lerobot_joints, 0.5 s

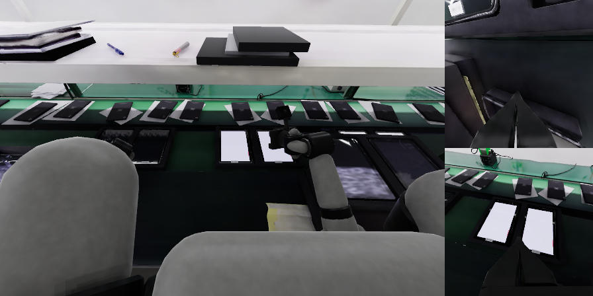R joints 10 13 -6 -137 8 68 -3, 560 -139 192, 79 19 -58, 24 -97 0, 0. L joints -12 34 1 -76 -11 77 -20, 440 527 21, -1 44 -90, 1 -90 -44, 0. Torso joints 688. Base. Camera 65 61 638, 69 0 -72, 0 -100 1
{"right_j1.pos": 9.7, "right_j2.pos": 13.5, "right_j3.pos": -6.1, "right_j4.pos": -136.9, "right_j5.pos": 8.3, "right_j6.pos": 67.9, "right_j7.pos": -2.8, "right_grip.pos": 0, "left_j1.pos": -11.6, "left_j2.pos": 33.6, "left_j3.pos": 0.8, "left_j4.pos": -76.2, "left_j5.pos": -11.4, "left_j6.pos": 77.2, "left_j7.pos": -20.4, "left_grip.pos": 0, "t1.pos": 688.1, "forward.pos": 0.0, "left.pos": 0.0, "turn_left.pos": 0.0}

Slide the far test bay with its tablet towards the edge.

{"right_j1.pos": 9.7, "right_j2.pos": 13.5, "right_j3.pos": -6.1, "right_j4.pos": -136.9, "right_j5.pos": 8.3, "right_j6.pos": 67.9, "right_j7.pos": -2.8, "right_grip.pos": 0, "left_j1.pos": -11.7, "left_j2.pos": 33.6, "left_j3.pos": 0.8, "left_j4.pos": -76.2, "left_j5.pos": -11.8, "left_j6.pos": 77.2, "left_j7.pos": -20.3, "left_grip.pos": 0, "t1.pos": 688.1, "forward.pos": -24.6, "left.pos": -0.7, "turn_left.pos": 0.0}
